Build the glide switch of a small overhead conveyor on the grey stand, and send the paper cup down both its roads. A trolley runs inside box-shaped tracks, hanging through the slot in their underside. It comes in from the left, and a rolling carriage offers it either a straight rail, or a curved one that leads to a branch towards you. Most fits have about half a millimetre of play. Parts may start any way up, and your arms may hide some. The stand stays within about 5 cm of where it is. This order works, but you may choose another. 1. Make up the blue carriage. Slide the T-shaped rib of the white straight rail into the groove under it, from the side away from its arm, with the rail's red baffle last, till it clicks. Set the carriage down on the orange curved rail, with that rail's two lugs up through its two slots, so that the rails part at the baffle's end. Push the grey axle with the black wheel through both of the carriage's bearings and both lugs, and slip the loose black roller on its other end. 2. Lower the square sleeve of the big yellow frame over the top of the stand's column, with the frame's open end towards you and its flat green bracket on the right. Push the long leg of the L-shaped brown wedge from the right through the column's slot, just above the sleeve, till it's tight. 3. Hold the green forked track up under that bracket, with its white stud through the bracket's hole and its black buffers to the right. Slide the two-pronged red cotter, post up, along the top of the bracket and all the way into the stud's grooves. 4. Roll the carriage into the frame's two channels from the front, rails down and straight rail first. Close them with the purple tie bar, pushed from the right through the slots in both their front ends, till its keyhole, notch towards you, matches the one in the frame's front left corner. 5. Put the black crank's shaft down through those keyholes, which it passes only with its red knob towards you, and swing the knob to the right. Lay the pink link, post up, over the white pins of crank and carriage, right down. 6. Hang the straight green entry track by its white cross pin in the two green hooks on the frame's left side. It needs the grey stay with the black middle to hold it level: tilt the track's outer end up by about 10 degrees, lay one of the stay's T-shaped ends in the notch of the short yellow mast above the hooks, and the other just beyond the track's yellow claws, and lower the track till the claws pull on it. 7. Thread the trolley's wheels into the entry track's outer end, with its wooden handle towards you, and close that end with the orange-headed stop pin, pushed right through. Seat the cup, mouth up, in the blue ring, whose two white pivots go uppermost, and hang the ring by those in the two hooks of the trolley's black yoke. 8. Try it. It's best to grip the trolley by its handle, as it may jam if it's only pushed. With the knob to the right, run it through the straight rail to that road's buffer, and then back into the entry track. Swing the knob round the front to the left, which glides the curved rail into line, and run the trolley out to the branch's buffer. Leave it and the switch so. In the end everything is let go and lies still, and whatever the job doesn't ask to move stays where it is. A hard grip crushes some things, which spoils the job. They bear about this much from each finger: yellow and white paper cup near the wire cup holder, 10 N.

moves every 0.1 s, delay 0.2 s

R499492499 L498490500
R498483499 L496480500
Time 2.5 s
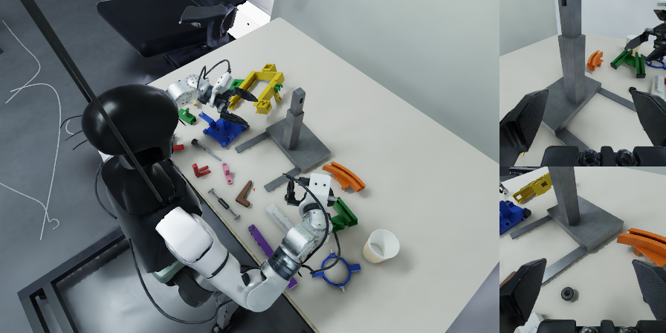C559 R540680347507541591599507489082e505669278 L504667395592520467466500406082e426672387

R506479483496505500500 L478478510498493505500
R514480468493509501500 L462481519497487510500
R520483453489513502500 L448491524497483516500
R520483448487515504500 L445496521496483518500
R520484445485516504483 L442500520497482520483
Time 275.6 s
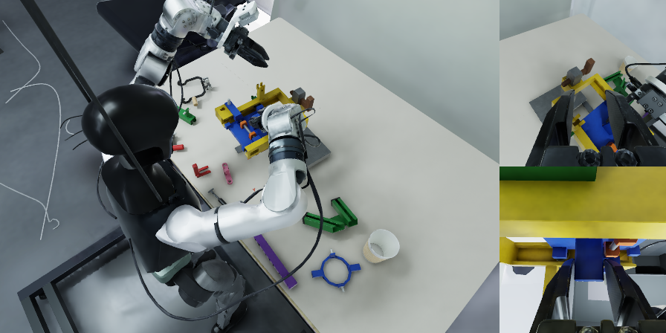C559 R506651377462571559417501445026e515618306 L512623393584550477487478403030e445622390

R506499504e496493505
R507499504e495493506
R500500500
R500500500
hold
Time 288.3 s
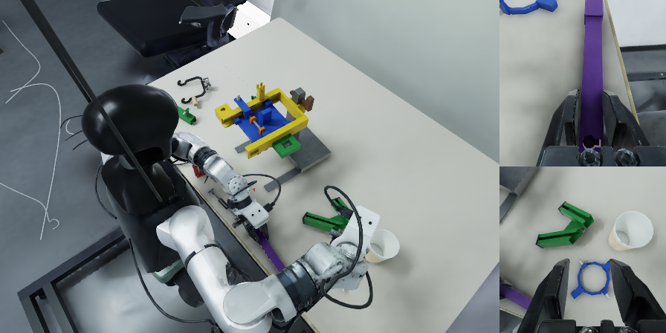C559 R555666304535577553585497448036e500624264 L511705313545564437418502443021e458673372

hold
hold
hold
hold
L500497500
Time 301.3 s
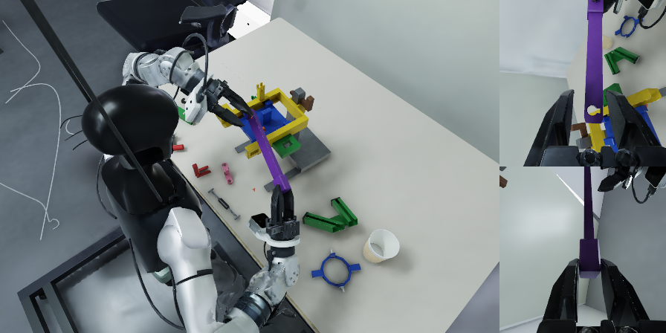C559 R518635321497439579423450459018e489646252 L500627352580544460449586493031e434630395

L498504497
L498503497
L499501498
hold
hold
hold
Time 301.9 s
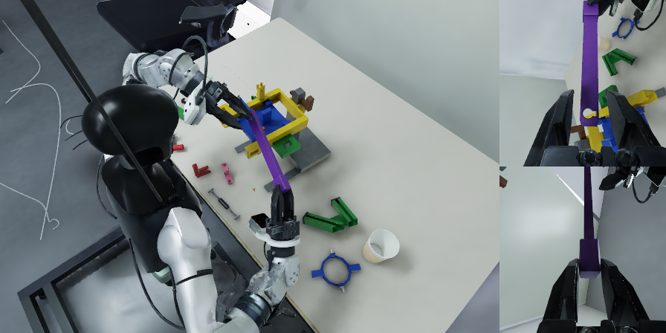C559 R518635321497439579423450459018e489645252 L499628352579545459448585494031e434630395

R505506499496498503490 L498498501
R509512497491496506490 L496497502
R518517492486494512490 L493492505499499500500
R524518488485493516490 L491489508498498501500
R527517486485494520490 L488487515494494504500
R528515484486496523490 L487486521490490507500
R527514486486497526490 L489494526488489508500
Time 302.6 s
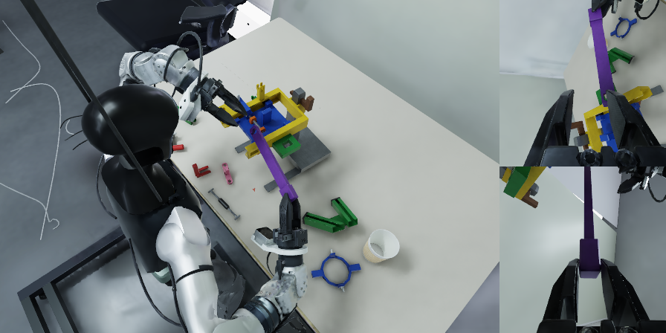C559 R524643318499457590438429466018e492638254 L496625354579546460447584492031e431629395

R526514489486498528490 L491502526488490508500
R520515493485497529490 L497513525490492506500
R515516495484496529490 L501518522493495504500
R506514495484494527490 L504523519496497502500
R498511496484491525490 L504524518497498501500
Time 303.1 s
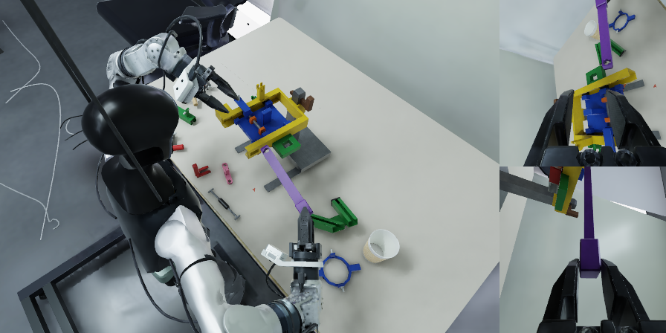C559 R532652315504484599476404485018e497631258 L492629364579551464439575473031e424631395

R496505499491495515490 L503521514499499500500
R496501502496498507490 L501518510500500500500
R500498502 L500508506
R501496501 L500502503
R503497500 L501497501
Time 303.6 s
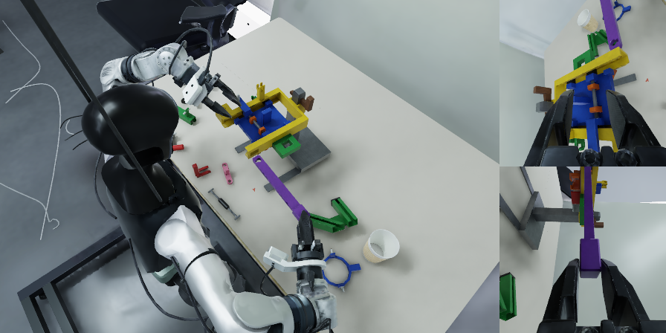C559 R530656315498499600498400499018e500629261 L493639369577552463437571469031e419636395

R503497499 L501498502
R503497499 L501498502
R503497499 L500499502
R503497499 L500499501
R502498499
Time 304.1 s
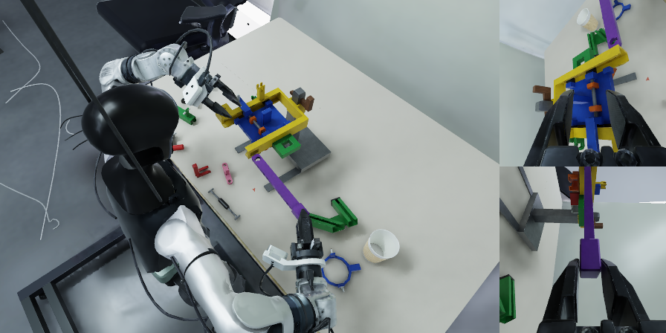C559 R530656315498498600498400498018e500629261 L493639369578552463438572470031e419636395

hold
hold
hold
hold
hold
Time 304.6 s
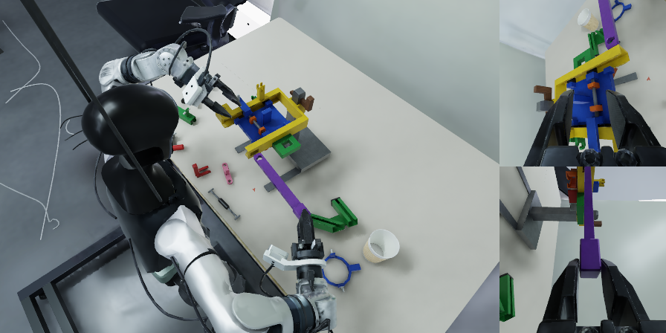C559 R530655315499498600498400498018e500629261 L493638369578551464438573470031e419636395

R499501502
R499502505499500501490
R499501505
R499501503
hold
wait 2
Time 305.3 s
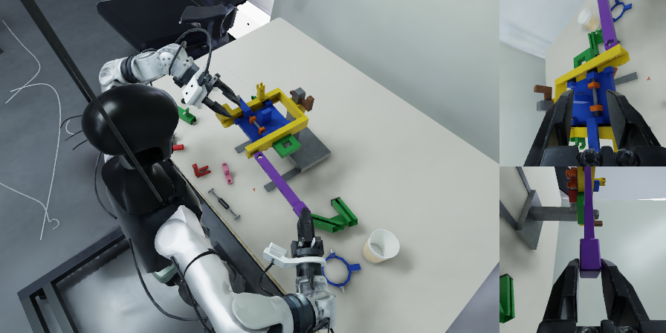C559 R530655316499498600498400498018e500629261 L493639369578551464438572470031e419636395

hold
hold
hold
hold
R499501501499499500490
R499501501
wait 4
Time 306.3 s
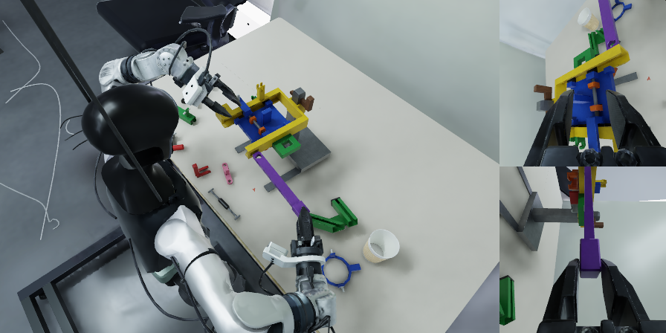C559 R530656317498499600499400499018e500629261 L493639369578551464438572470031e419636395

R499501501
R498501502
R498500502
R498499503
R499499503
R499499504
R499499504
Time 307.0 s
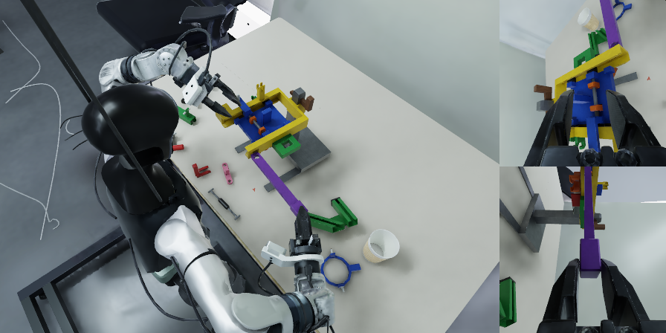C559 R529656317498500600498400500018e499629260 L493639369578551464438572470031e419636395

R498499504
R497499505
R496499506
R500500500
R500500500500500500490
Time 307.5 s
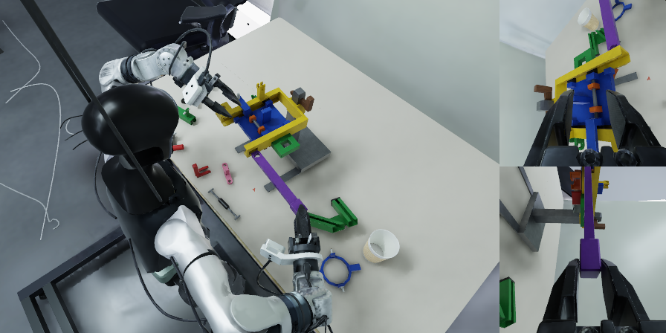C559 R529656318500500600498400500018e499629260 L493639370578551464438572470031e419636395

hold
hold
hold
hold
hold
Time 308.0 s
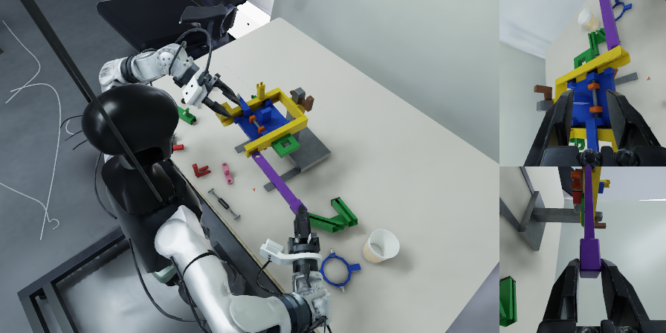C559 R529657318500500600498400500018e499629260 L493639370578551464438572470031e419636395

R500499500
R501499498
R502497498501499500490
R501496498502498500490
R501497499
R501501498
R500501498
R501501498
hold
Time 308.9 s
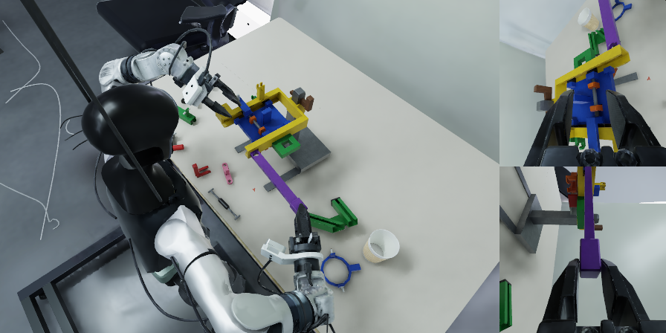C559 R529655318497498600498400498018e499629261 L493639370578551464438572470031e419636395

hold
hold
hold
hold
hold
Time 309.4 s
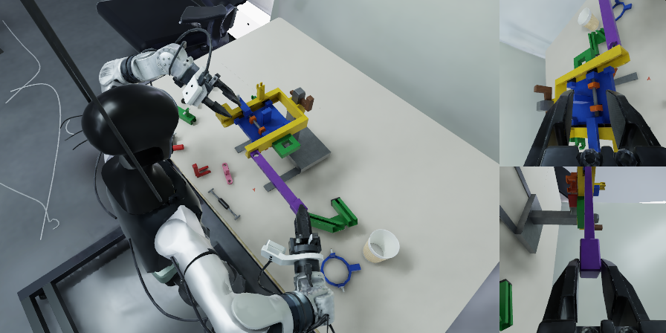C559 R529656318498499600498400499018e499629260 L493639370578551464438572470031e419636395

hold
R501501500500501500490
R501502499499502500490
R501501499
hold
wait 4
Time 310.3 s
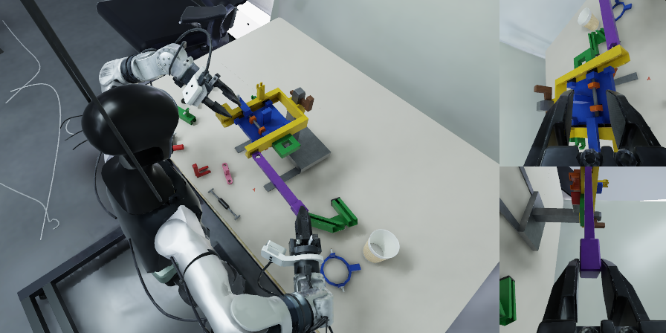C559 R529656317499500600498400500018e499629260 L493639370578551464438572470031e419636395

hold
hold
hold
hold
R500499501501500501490
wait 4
